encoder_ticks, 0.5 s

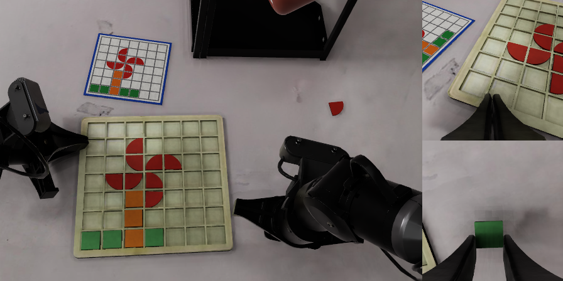R joints 35 86 -34 -12 32 59, 212 -176 40, 21 -2 -98, -23 -97 -3, 23. L joints -3 124 -44 78 -52 -26, 348 119 15, 31 -77 -56, -93 -37 1, 0. Camera 5 -1 702, 45 -10 -89, -3 -99 10
2447,3031,1659,1908,2416,2715,23,2017,3458,1542,2932,1452,1747,0

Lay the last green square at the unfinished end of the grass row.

2591,3139,1491,1958,2522,2724,12,2013,3477,1552,2942,1501,1743,0
